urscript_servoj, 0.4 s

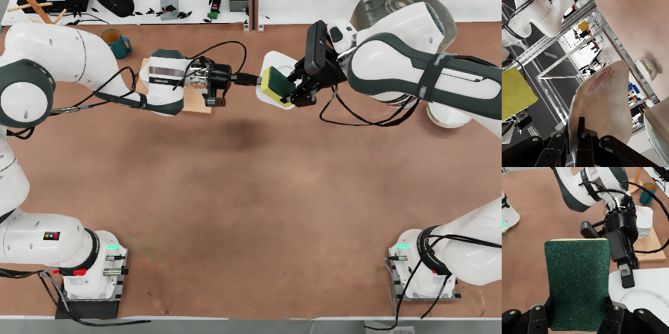R joints 35 -17 8 -136 52 144 -76, 373 -76 376, 9 68 -73, 99 -14 0, 54. L joints -2 35 -34 -109 -95 113 -91, 464 -32 293, -19 -98 7, 54 -16 -83, 10. Camera -92 7 1032, 36 1 -93, 0 -100 -1
servoj([0.6131, -0.2939, 0.1342, -2.3684, 0.9131, 2.5106, -1.3202]) # right
rq_move(100) # right
servoj([-0.0289, 0.6180, -0.5975, -1.9065, -1.6662, 1.9681, -1.5949]) # left
rq_move(226) # left

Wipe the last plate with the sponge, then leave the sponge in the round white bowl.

servoj([0.6554, -0.2793, 0.1527, -2.4175, 1.0137, 2.6077, -1.3679]) # right
rq_move(217) # right
servoj([0.0205, 0.8285, -0.6496, -1.8504, -1.7359, 1.7864, -2.2563]) # left
rq_move(255) # left
